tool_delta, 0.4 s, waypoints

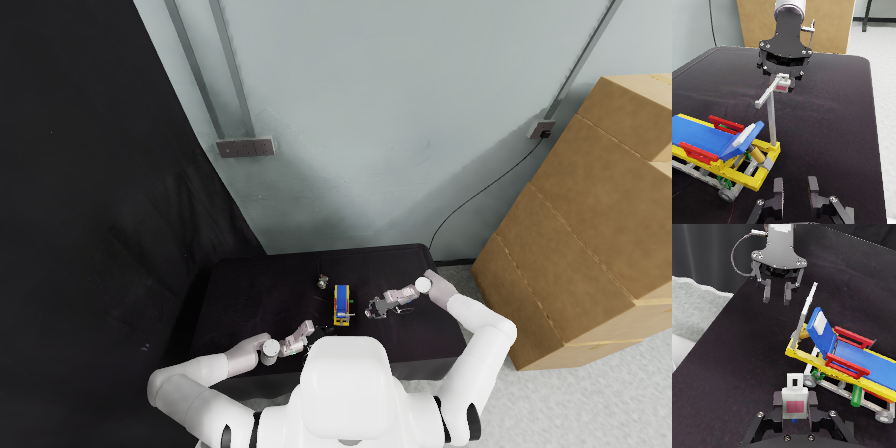R 117 1073 469, -84 50 -21, -35 -21 91, 23. L -45 1090 390, 86 34 37, 40 0 -92, 24. Camera 1181, -2 74 67, 100 3 0

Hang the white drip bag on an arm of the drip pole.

R520496510485526514488 L500500500500500500499
